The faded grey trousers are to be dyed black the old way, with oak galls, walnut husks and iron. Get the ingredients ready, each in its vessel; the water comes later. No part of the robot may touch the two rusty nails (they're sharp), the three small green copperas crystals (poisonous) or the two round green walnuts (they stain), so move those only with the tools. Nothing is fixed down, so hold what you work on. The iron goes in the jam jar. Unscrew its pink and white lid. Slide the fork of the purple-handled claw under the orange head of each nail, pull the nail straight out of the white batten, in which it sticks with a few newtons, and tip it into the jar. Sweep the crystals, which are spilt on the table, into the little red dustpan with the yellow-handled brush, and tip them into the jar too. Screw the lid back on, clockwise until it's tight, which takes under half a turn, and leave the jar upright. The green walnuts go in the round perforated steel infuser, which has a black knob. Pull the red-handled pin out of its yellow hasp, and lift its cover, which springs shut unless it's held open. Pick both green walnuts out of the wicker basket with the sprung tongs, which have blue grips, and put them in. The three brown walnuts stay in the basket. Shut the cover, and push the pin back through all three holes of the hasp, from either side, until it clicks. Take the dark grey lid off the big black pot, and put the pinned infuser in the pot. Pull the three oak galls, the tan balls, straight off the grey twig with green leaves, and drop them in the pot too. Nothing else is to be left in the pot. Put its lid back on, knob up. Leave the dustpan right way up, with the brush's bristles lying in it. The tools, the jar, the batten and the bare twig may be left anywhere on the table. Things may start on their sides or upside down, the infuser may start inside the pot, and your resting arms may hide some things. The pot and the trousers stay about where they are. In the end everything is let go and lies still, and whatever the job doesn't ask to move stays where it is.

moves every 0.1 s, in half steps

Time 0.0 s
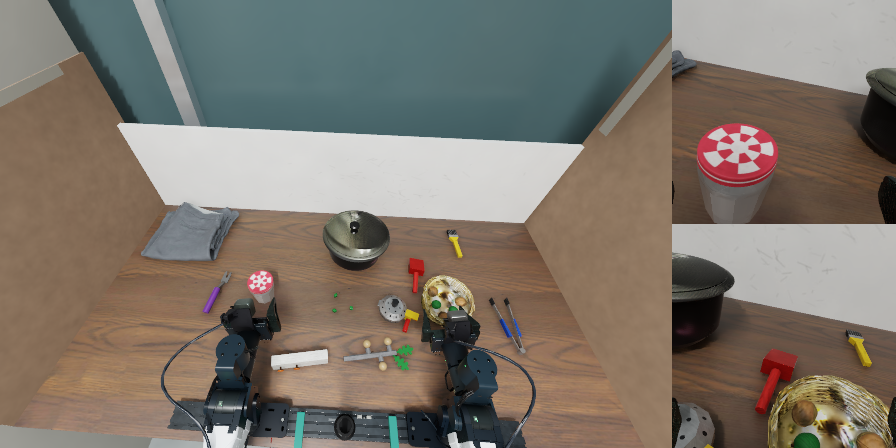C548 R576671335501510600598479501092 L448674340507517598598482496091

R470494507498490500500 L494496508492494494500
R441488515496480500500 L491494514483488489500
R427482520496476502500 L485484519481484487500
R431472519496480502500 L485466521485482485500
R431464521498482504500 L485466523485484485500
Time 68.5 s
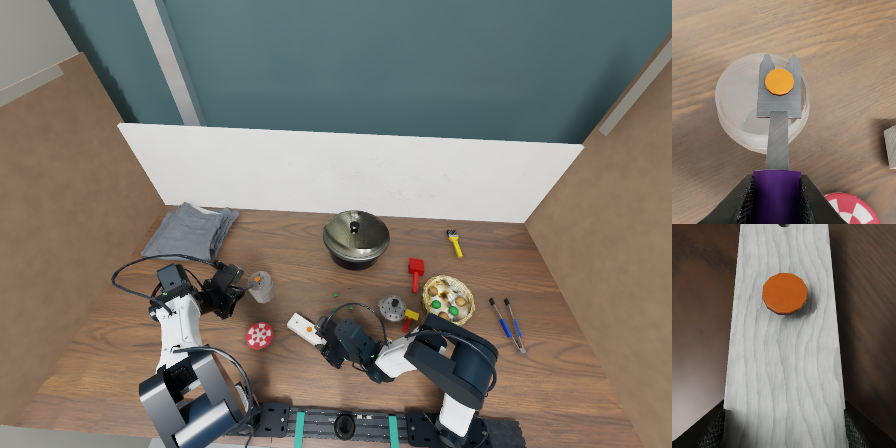C548 R491716330436565541552498585044 L434680350542574552583493445020

R526530493494504490490 L479484521464492538490
R526530493494504490490 L479484519464492540490
R526530491493504488490 L477484521464492540490
R526530493493504488490 L479484523466492542490
R524528493494504490490 L479484525468492542490
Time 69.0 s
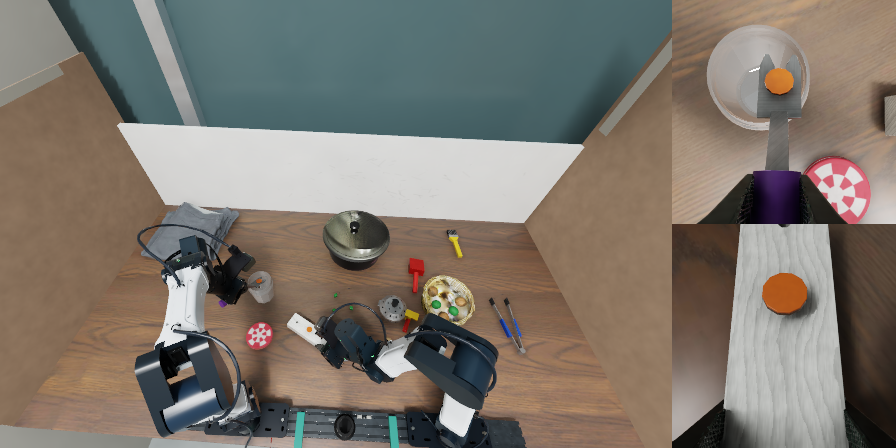C548 R491716330436565541553498585044 L435679353529591529583491446020

R524528493496504490490 L479484525468492542490
R524528493496504490490 L479482525470492542490
R524530493494504490490 L479482525472492539490
R526530493494504490490 L479482523482494535490
R524530493494504490490 L477488517491494524490
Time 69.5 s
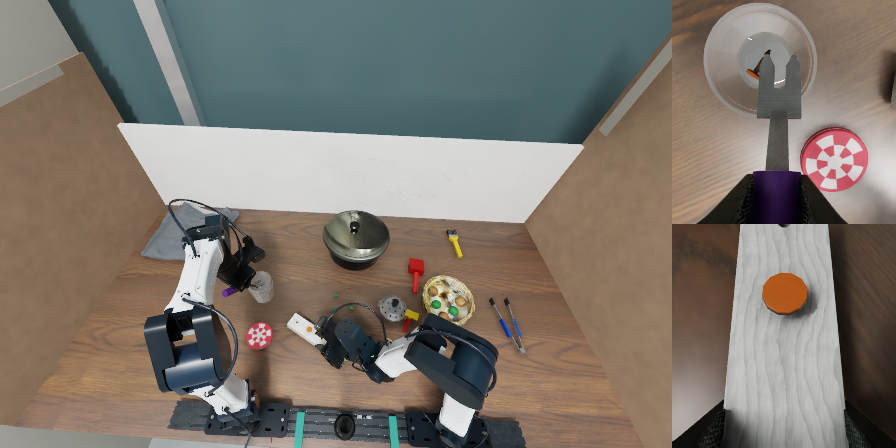C548 R491716330436565541553498585044 L436679355514599508585492448020

R526530493494504490490 L478494509499494516490
R526530493494504490490 L484496503501496510490
R526530493494504490490 L486494503500498508490
R526530493494504490490 L490494501500498508490
R526530493494504490490 L490496502500500508490
R526530493494504490490 L490496501500500508490
R526530491493504488490 L490496501500500508490
R526532491493504488490 L490494501500500508490
R524528493496504490490 L490494501500500508490
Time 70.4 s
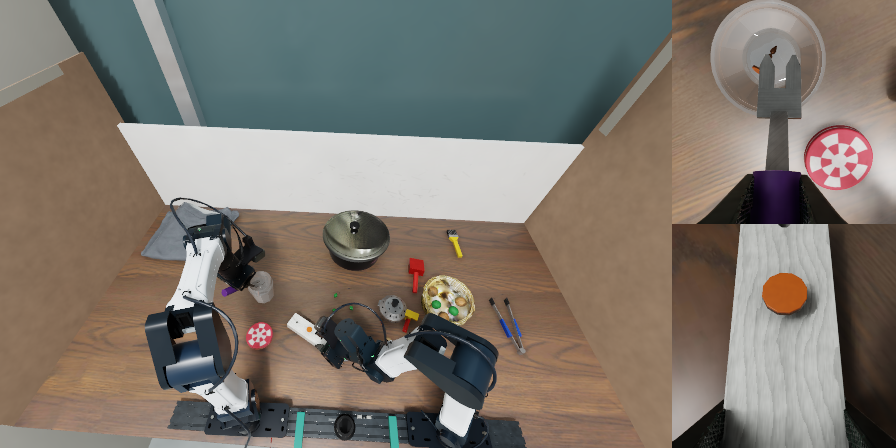C548 R491716330436565541553498585044 L435679356512599507586493449020

R524528493496504490490 L492496502500500508490
R524530493494504490490 L494494502500500506490
R526530493494504490490 L496494502
R526530493494504490490 L496494504
R526530493494504490490 L498494504
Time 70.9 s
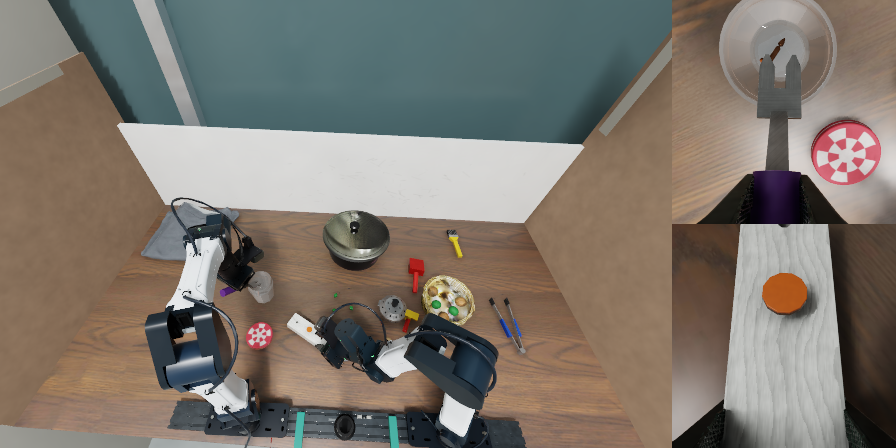C548 R491716330436565541553498585044 L434679355509599507586495449020

R526530493494504490490 L500494504
R526530493494504490490 L500496504
R526530491494504490490 L500496502
R526532491493504488490
R526532491493504488490
R524530493494504490490
R528540491496504490490 L502470496504502498490
